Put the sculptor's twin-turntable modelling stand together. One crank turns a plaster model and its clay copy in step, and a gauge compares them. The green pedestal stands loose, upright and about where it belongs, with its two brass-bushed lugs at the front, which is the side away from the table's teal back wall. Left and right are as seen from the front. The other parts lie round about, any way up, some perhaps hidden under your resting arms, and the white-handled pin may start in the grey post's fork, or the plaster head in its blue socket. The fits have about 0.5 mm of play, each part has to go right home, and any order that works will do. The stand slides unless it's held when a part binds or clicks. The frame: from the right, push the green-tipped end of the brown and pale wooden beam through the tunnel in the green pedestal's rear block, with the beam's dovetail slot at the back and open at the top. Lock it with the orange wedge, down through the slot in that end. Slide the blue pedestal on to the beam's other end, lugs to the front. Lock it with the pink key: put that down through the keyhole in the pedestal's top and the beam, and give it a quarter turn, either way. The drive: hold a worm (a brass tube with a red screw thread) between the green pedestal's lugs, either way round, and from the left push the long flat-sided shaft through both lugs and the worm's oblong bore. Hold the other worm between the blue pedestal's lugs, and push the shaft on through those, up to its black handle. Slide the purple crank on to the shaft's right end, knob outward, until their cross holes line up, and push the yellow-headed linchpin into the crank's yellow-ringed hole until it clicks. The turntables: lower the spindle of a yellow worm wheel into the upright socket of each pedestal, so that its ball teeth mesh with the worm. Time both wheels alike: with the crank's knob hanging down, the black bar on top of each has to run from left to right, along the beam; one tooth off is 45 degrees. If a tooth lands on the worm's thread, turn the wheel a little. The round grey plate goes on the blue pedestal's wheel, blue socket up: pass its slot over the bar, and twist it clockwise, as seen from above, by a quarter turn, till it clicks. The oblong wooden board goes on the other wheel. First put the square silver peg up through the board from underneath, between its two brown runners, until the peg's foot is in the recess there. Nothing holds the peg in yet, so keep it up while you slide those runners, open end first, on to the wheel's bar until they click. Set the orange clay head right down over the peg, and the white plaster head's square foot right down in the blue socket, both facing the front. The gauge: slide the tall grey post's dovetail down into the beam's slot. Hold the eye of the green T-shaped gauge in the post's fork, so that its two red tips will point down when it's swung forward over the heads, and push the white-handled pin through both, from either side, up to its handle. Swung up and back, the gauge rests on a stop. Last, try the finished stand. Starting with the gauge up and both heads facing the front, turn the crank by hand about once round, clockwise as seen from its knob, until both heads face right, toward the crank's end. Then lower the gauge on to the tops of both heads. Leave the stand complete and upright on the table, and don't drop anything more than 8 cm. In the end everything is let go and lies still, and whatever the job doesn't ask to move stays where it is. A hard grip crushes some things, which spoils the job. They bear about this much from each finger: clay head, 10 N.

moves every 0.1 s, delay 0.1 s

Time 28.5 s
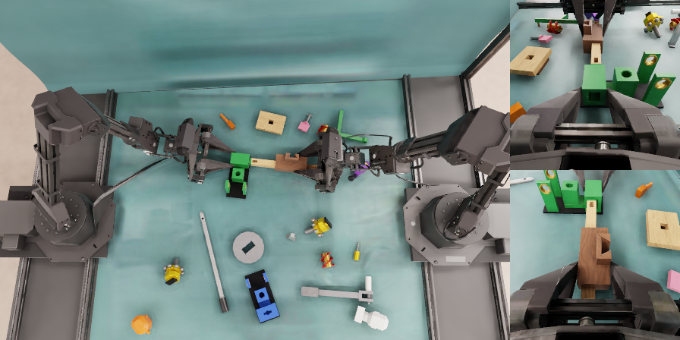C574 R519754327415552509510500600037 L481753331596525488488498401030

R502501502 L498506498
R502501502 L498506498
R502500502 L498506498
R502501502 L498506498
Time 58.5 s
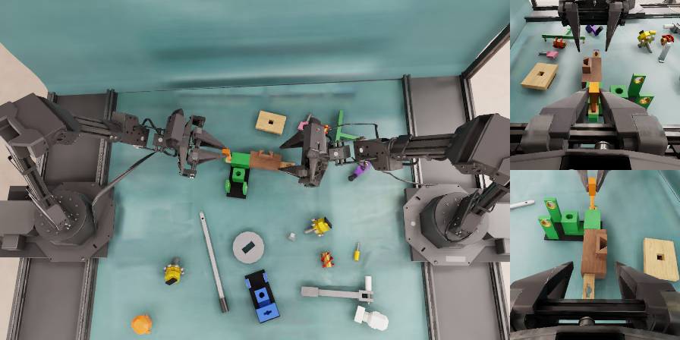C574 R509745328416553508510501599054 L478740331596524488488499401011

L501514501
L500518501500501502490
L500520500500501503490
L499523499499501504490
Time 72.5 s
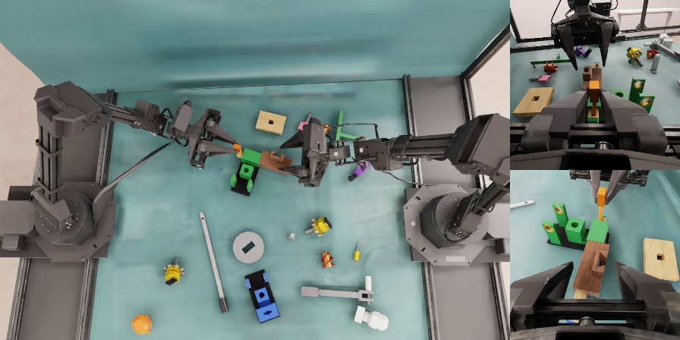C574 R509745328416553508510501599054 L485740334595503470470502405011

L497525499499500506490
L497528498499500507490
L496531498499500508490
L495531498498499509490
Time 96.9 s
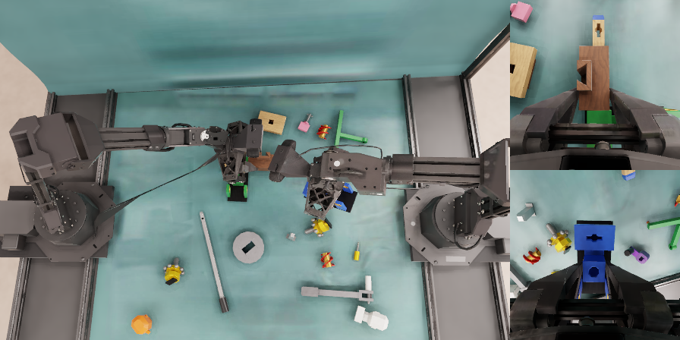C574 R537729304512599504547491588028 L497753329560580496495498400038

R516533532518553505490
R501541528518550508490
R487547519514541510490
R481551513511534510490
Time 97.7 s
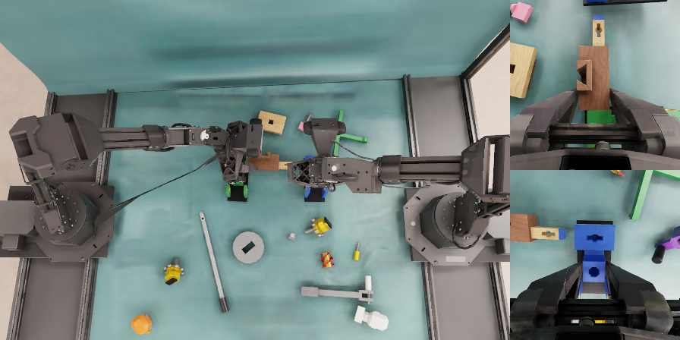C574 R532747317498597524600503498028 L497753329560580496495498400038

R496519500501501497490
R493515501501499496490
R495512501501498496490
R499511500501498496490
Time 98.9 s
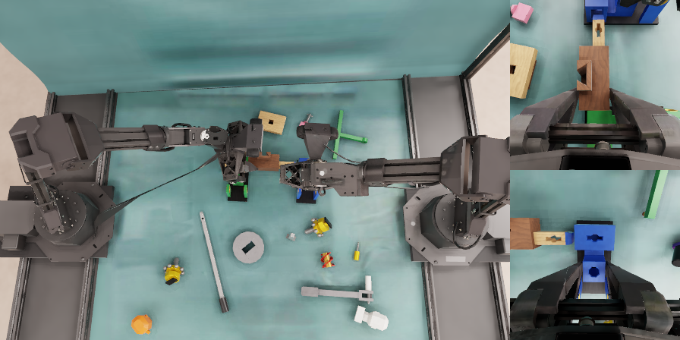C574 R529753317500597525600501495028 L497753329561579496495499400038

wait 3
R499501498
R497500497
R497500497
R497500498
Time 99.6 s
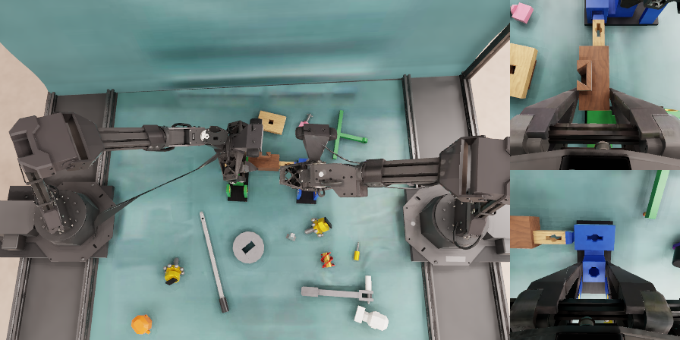C574 R528753317500597525600501496028 L497753329561579496495499400038

hold
hold
hold
hold
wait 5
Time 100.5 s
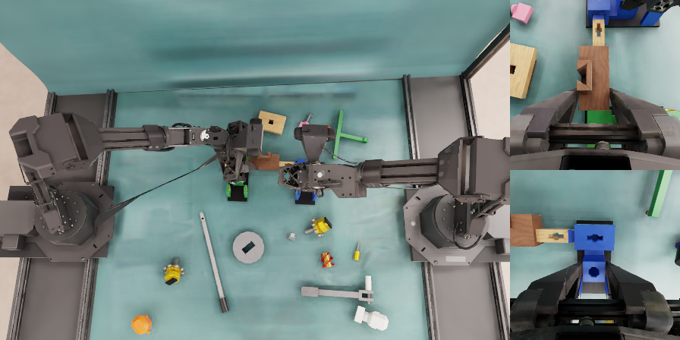C574 R528753316500597525600501496028 L497753329561579496495499400038

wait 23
R499500500
R497499501
R497500500
R496500500
R494500500
R495500500
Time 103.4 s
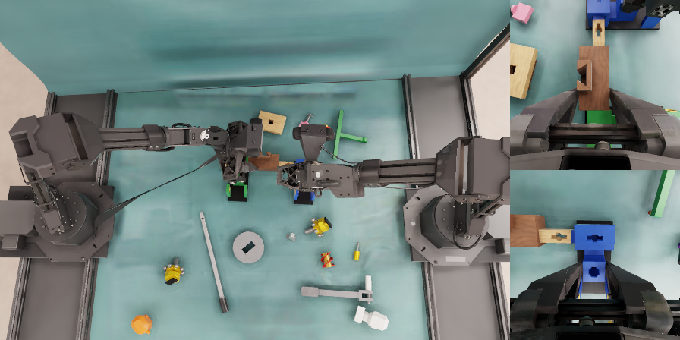C574 R526753317500597525600501496028 L497753329561579496495499400038

R497500500
hold
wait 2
R494500499
R489500499
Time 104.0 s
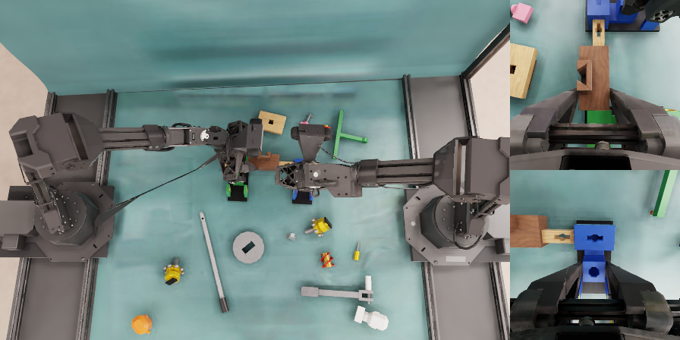C574 R525753317500597525600501496028 L497753329561579496495499400038

R487500499
R487500499
R487499499
R487499499
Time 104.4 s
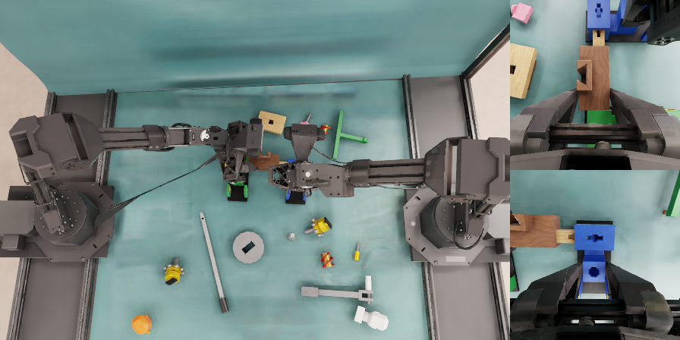C574 R520753317500597525600501495028 L497753329561579496495499400038

R492499499
R492499499
R492499499
R492499499
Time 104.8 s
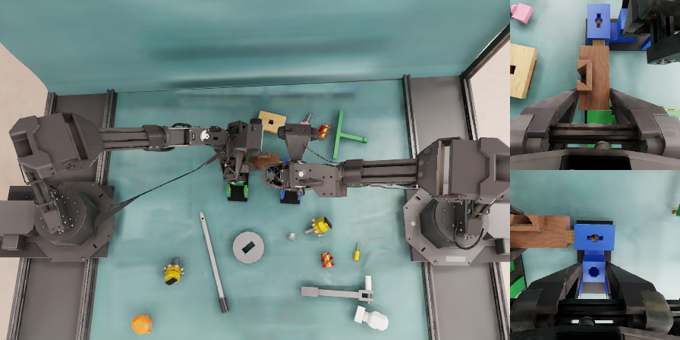C574 R518753317500597525600501495028 L497753329561579496495499400038

R492499499
R492499498
R492499499500499501490
R492499498
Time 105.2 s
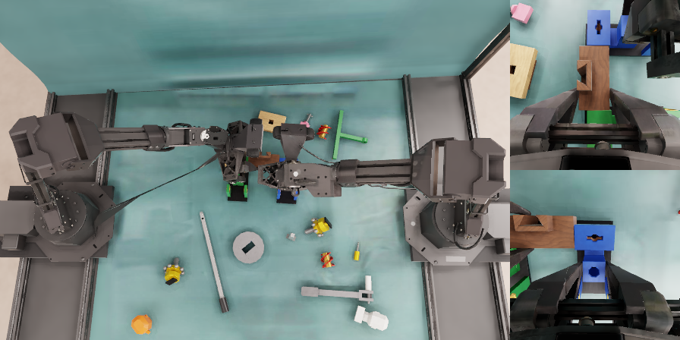C574 R516753317501597525600500495028 L497753329561579496495499400038

R494498498
R494499498
R494499498
R494498498
R494498498
R494498498
R494498498
R494498498
R495498498
R495498498
R495498498
R495498498
R495498498
R495498498 L500501500
R495498498 L500502500
R497501499500499501490 L500502500500500500517
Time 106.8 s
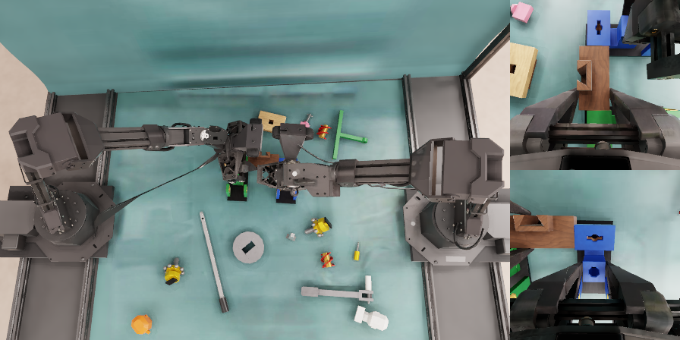C574 R515753317501597525600500494028 L497753329561579496495499400038

R500503499500500500490 L500502499500500500517
R501503499500500500517 L500503499500500501513
R503502500500501499517 L498504498
R504502500500501498514 L498504499
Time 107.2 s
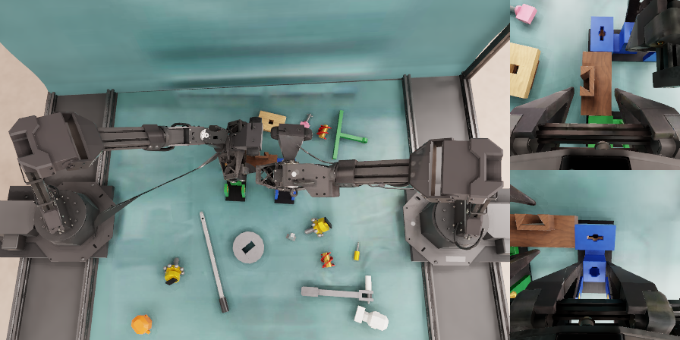C574 R514753317499597525600502496036 L497753330561579497496499400053

R506503502 L498504497
R506502502 L499504497
R507502502 L499503498
R506501502 L499503498
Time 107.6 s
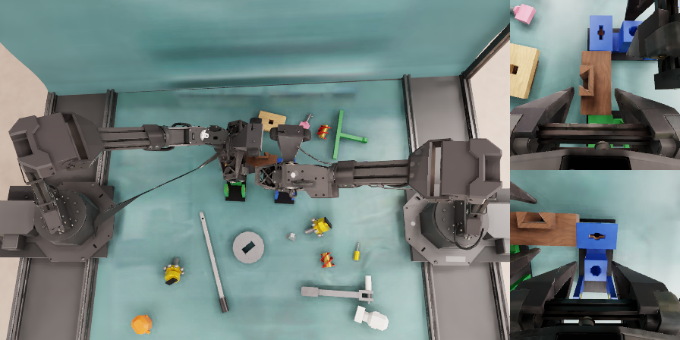C574 R514753317500597525600502496044 L497753330561579496495499400053

R505502502 L495497499
R504502502 L490492501
R503494501 L487485501
R503486501 L484483503
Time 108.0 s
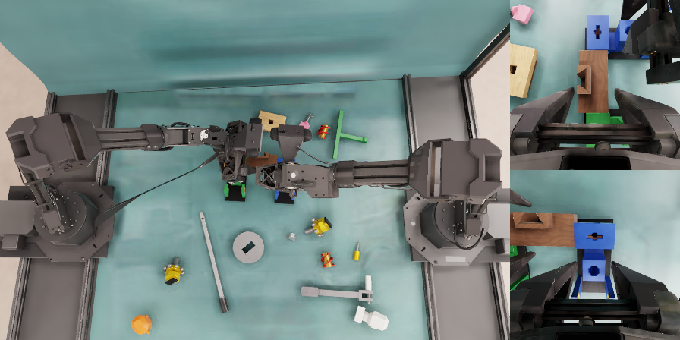C574 R514753317501597525600500495044 L496751329560580495494499400053

R502477505501501500500 L482482504
R499470509503502501500 L481483505
R504475528510509498506 L485489505
R509481546517514495506 L490496504
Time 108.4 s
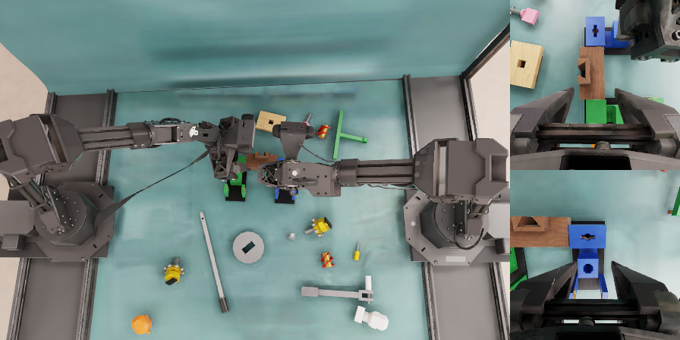C574 R517748319506596529599496491047 L492744329561579495493499400053

R514492559523519494500 L494501503
R517502564527520493500 L494502504
R515509558525517495500 L495501504
R512513551523513496500 L496501503
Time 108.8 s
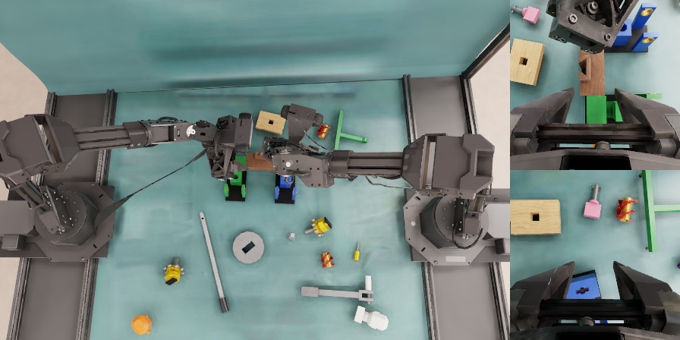C574 R524748339523583551593495465050 L491744329560580495494499400053

R508512540519509497500 L498501502
R506509531515506498500
R502503519509503499500
R499499510504501500500
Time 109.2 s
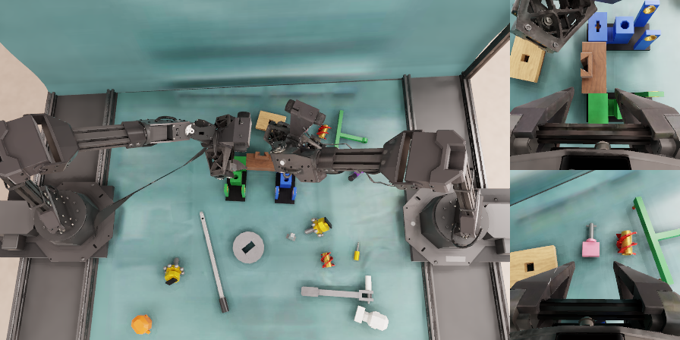C574 R527753349531573561590499456050 L490744330560580496494499400053

R498497505
R499497503
R498497503
R499497503
R499497503
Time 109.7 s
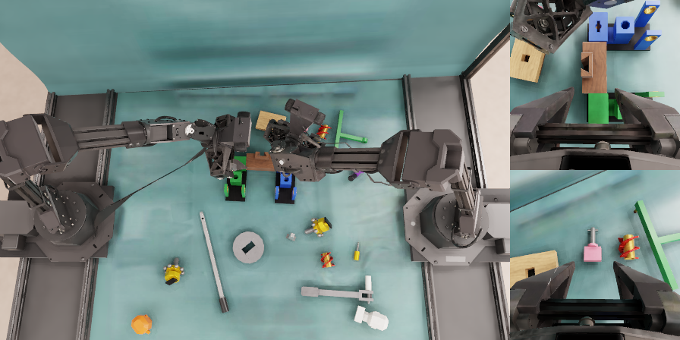C574 R527753350531572562590500456050 L490744330560580496495499400053

R499498502
R499498501
hold
hold
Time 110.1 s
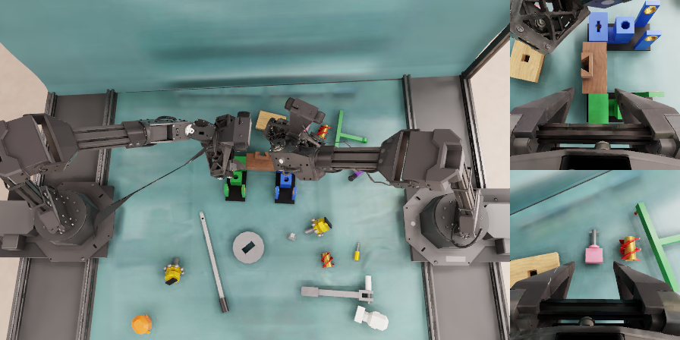C574 R526752351531571563589500455050 L490744330560580496495499400053

hold
R502507504501498500500
R505515508
R507520510500498500500
R509521510
R508515506499499499486
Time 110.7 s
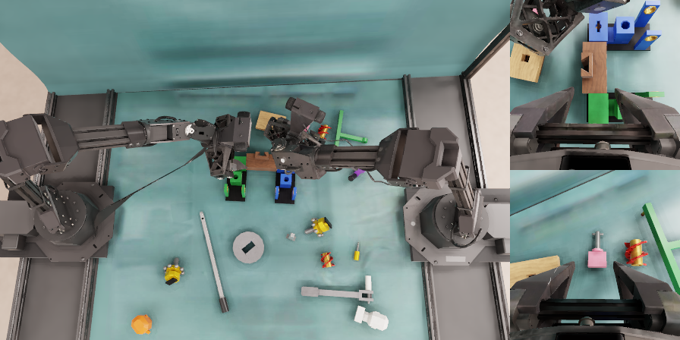C574 R527756354528571564590503457050 L490744330560580496495499400053

R506509502500500499485
R504505499500500499491
R504505498
R504505498
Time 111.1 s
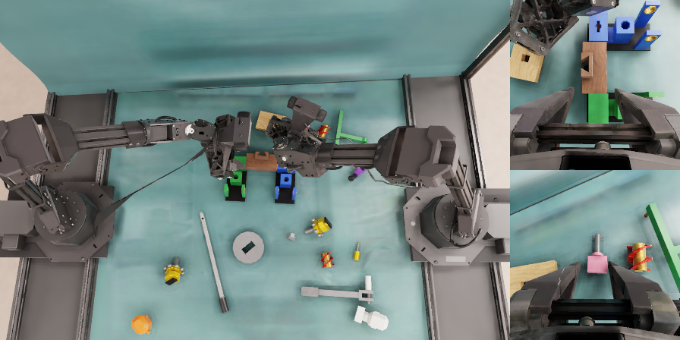C574 R527758355528571565590503457036 L490744330560580496495499400053

R504504498
R503503498
R502502499
hold
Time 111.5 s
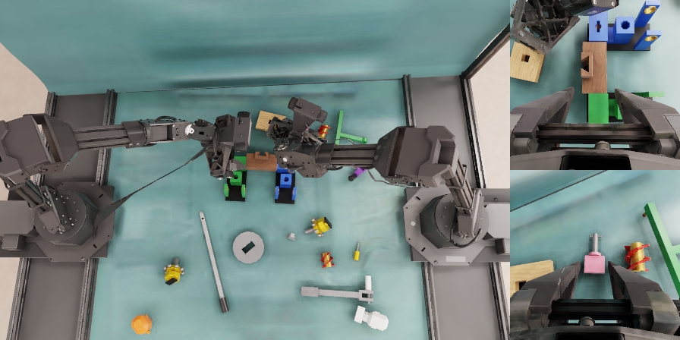C574 R528759355529571564590502457036 L490744330560580496495499400053

R500501499500500500472
R500500500500500500472
R500500500500500500483
R500500500500500500483
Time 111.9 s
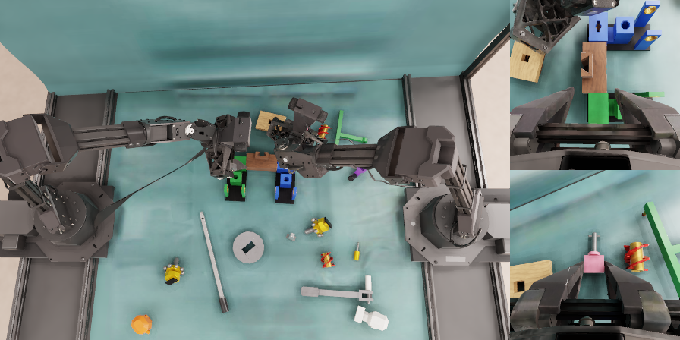C574 R529759355529571564590502457025 L490744330560580496495499400053

R500500500500500500483
R500489500
R500477500
R499470500
R498466500
R497475500
R496483500
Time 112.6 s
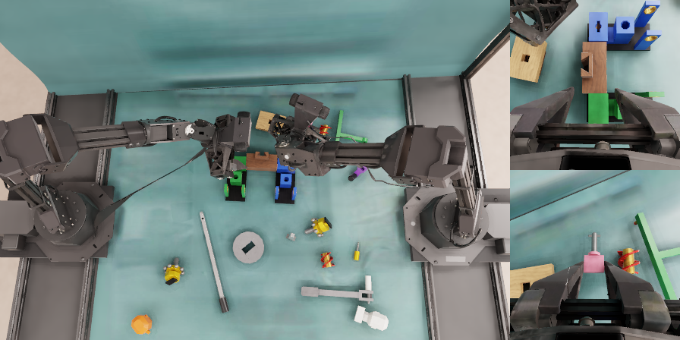C574 R530752355530571564590500457025 L490744330560580496495499400053

R495489501
R495490501
R495492501
R497495500
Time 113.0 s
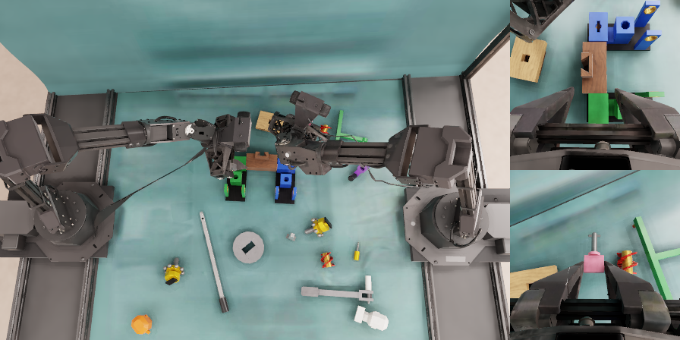C574 R529750355530571564590501457025 L490744330560580496495499400053

R498497500
hold
hold
hold
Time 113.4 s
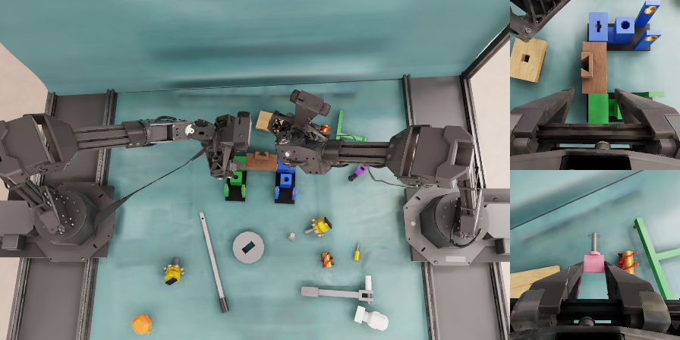C574 R529749355529571564590502457025 L490744330560580496495499400053

hold
R505488496493503497490 L488500500
R510475493487506494490 L477500501
R513475483474508494490 L472498502
R515482476463510495490 L474496502
R507491467454508499490 L483497500
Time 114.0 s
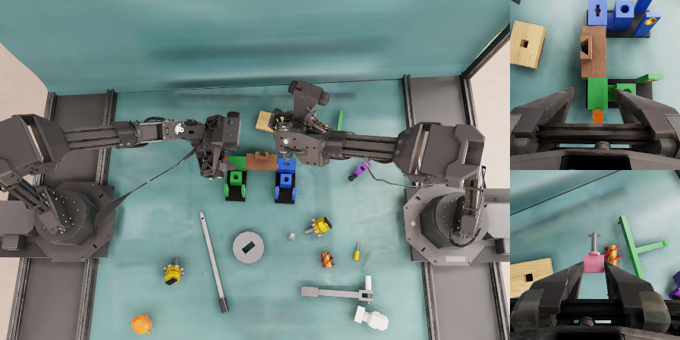C574 R532741348538583541588482455025 L482745330560580496495498400053

R497494461450506504490 L493497499
R483490459448500511490 L498498499
R475485459447497516490
R470485464451494521490
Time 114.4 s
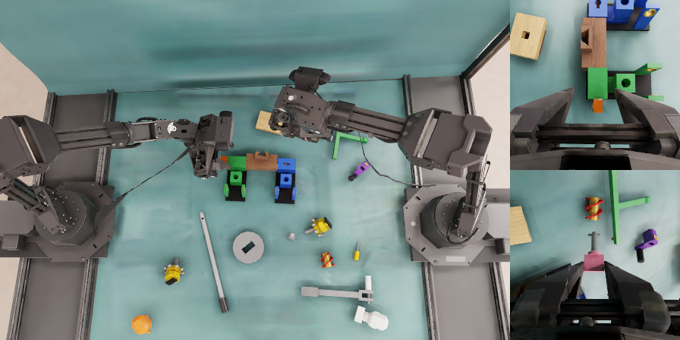C574 R528736334529594484591468474025 L480745330560580496495498400053

R469485470455492525490
R471497480465493525490
R474508487472495523490
R481515493482499515490
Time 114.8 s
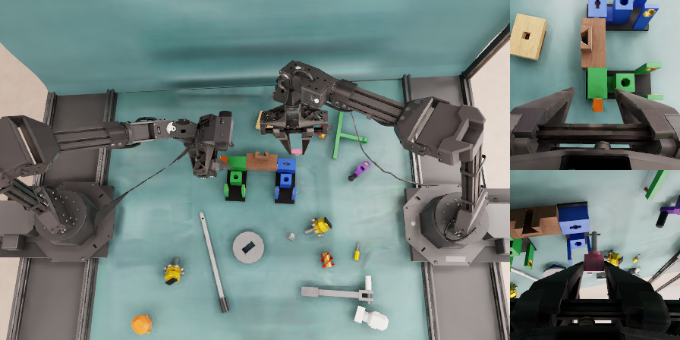C574 R519732326509586449599487496025 L480744330560580496495498400053

R487517497489501509490
R493517500494502504490
R497518501496502502490
R500515501497502500490
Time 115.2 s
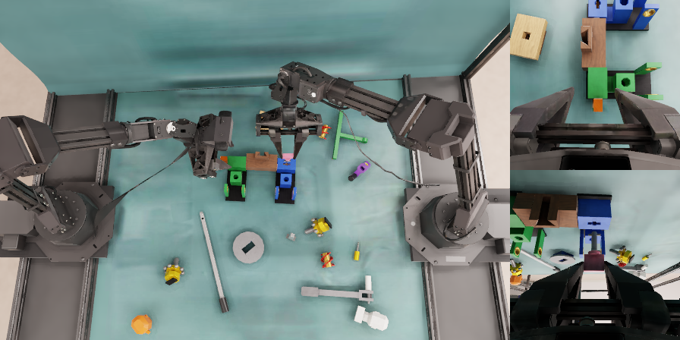C574 R515736325500580440600499499025 L480744330560580496495498400053

R501512501497502499490
R502509501498502499490
R501509500498502499490
R502508500498502499490
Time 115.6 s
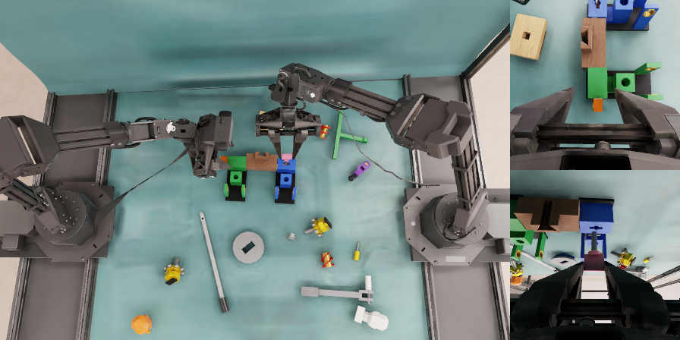C574 R514737325499580440600500499025 L480744330560580496495498400053

R502507500497501499490
R502506501
R501504500
hold
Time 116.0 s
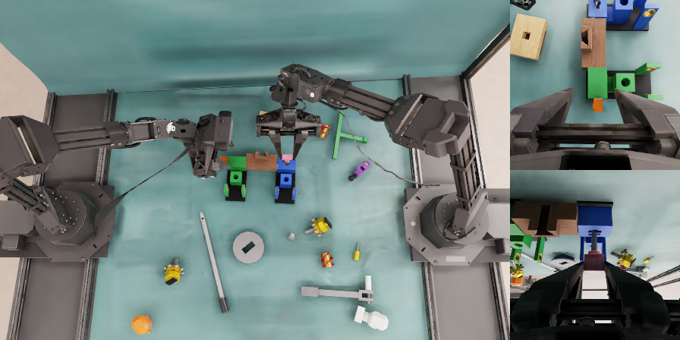C574 R515739325499579439600499498025 L480744330560580496495498400053

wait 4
R501501499
R500501498500501500490
R500501499
hold
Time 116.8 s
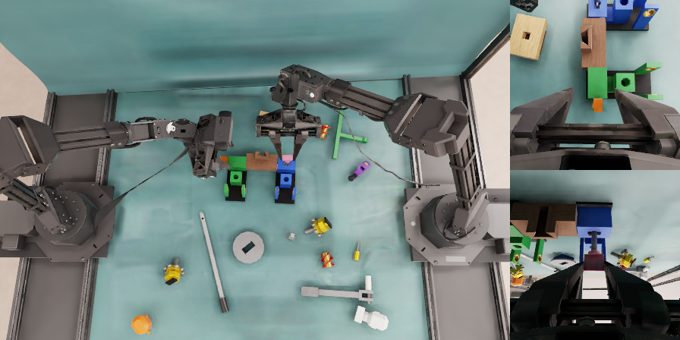C574 R515740325499578438600499497025 L480744330560580496495498400053

hold
hold
R500500499
R499501500
R500502499
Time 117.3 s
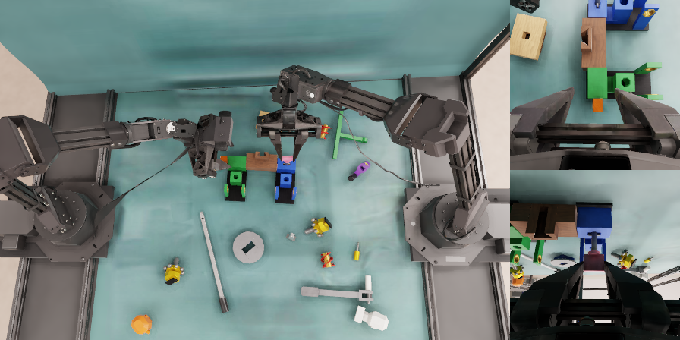C574 R515740325499578438600499497025 L480744330560580496495498400053

R500502500
R500504500
R500505501
R500507501
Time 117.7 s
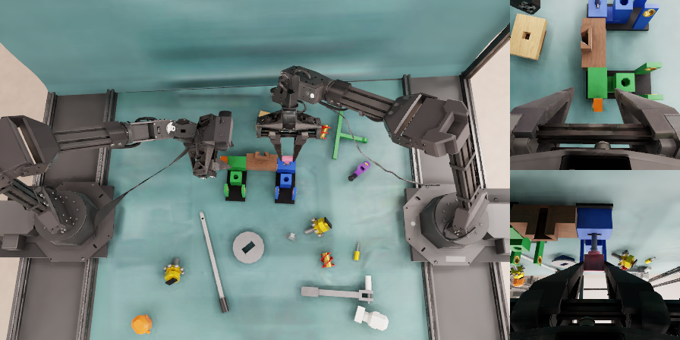C574 R515740325499578438600499496025 L480744330560580496495498400053

R500509501
R501508501
R501507500
R501504500
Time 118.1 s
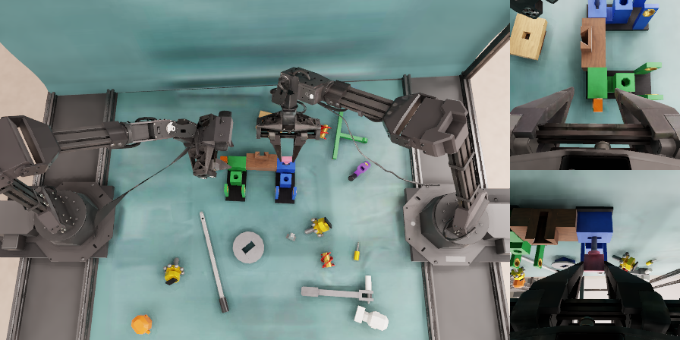C574 R514742325498578438600499496025 L480744330560580496495498400053

R501503501
R501503500
R501503500
R501502501
hold
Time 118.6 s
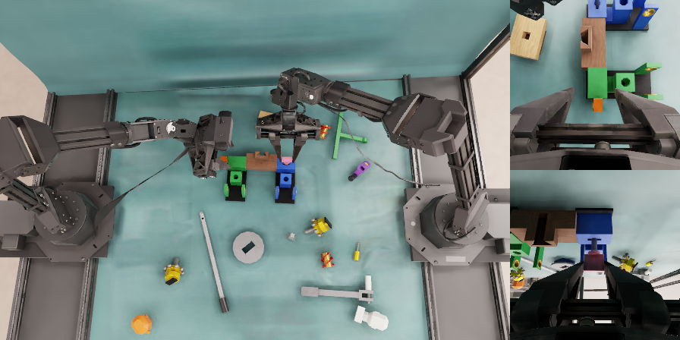C574 R515742325498578438600499496025 L480744330560580496495498400053

hold
R500505500
R500509500
R500509500
R500510501
R501512501501499499490
R500513501
